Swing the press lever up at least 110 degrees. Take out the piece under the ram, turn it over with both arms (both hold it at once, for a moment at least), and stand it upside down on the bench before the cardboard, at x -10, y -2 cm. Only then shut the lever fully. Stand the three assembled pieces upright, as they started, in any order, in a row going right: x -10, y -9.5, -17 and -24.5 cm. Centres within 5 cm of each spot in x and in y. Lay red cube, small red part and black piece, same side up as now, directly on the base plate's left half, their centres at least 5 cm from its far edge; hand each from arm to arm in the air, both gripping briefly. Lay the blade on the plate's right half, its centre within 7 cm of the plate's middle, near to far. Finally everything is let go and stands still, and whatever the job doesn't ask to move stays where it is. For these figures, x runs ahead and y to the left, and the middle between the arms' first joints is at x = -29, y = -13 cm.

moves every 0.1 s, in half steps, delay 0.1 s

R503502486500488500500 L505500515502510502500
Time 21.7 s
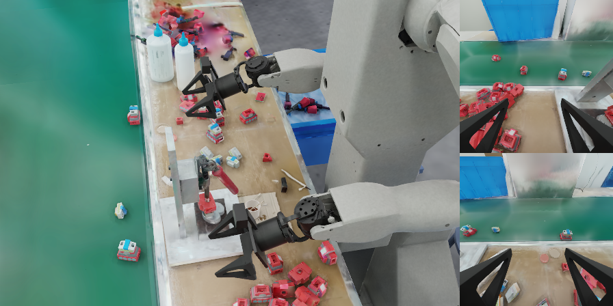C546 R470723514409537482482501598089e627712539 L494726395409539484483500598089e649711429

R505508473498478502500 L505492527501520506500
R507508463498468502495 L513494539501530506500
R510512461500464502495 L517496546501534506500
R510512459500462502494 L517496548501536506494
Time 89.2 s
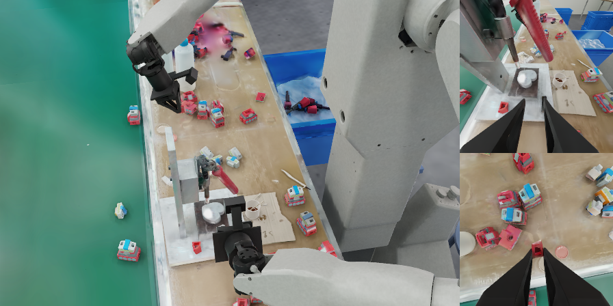C546 R464744532540592499496500400018e515653602 L502737423482549586598499521031e612684342

R551486457495522493500
R556490456495522493500
R559494459496524491500
R554494462496522491500
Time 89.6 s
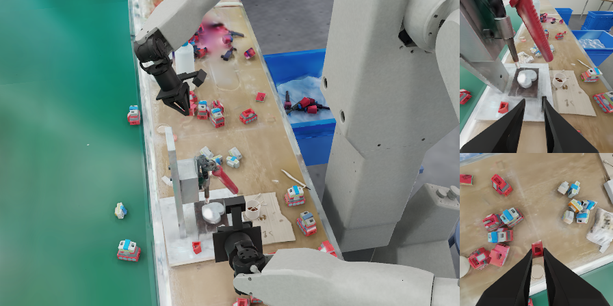C546 R472739522542590489480498402018e517652604 L502737423482549586598499521031e613684342

R553492459496522491500 L513496505
R554490455496524491500 L525492509
R555492458496522491500 L528490512
R557494460496522491500 L539484518500498500500
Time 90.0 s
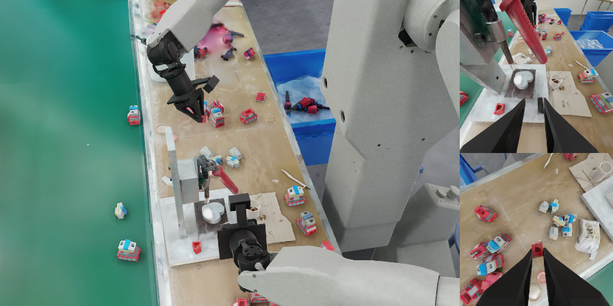C546 R482737512545587479464496407018e519652606 L506736424483548586598499520031e615683341

R557494458496524491500 L550478526500496500500
R553492459496522491500 L559480530500498498500
R553492459496522491500 L554480537500492498500
R556492456496524491500 L550478546500486500500
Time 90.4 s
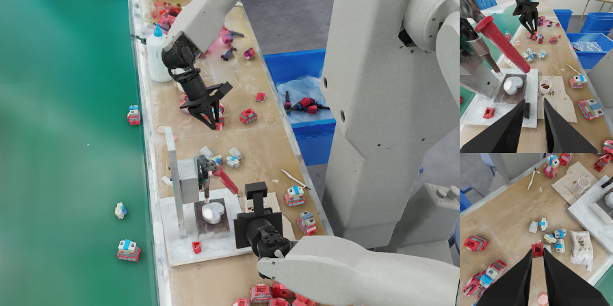C546 R492735503545584469448496414018e522653608 L514731429479548585597500524031e621678339

R555492460496522491500 L551476553502488500500
R557492460496520491500e523518509 L548478554502488498500
R555492458496524491500e525520507 L542478555500484498500
R559496457496522489500 L538476556500484498500
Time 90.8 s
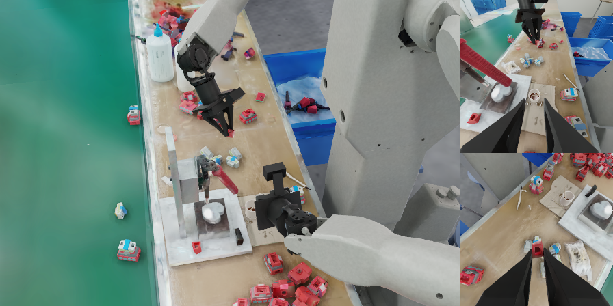C546 R501732493542580458435496425018e525655609 L522727439470548583594500534031e629676339

R565498462496520489500 L539476559502484498500e544514525
R559494457496522491500 L537476560502482500500e548520534
R557492456496522491500 L539478563504482501500
R552494461498518491500 L523490560504488499500
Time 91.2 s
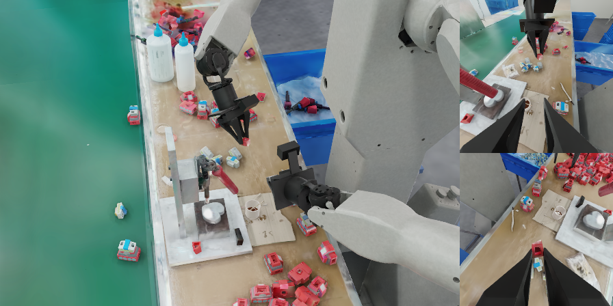C546 R512731484539577449423497437018e527658610 L528722449459548578589501546031e636678343

R546496464498514491500 L506502550502492498500
R537496468497512493500 L492502539502494500500
R530496471497510495500 L486498530502494502500
R527496479497506495500 L488498522
